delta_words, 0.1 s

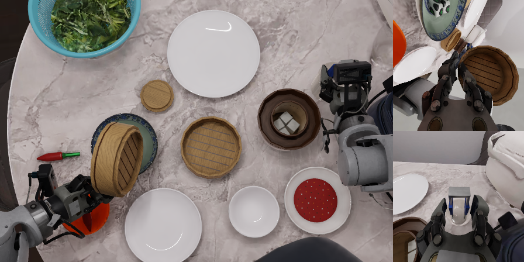R 314 1027 378, -9 31 95, 99 -2 10, 59. L -178 1002 126, 74 41 53, -1 -78 63, 5. Camera 1153, 0 98 22, 100 0 0

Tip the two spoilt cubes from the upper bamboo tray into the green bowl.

R right 0 tipaway 0 open 2 L right 0 close 5
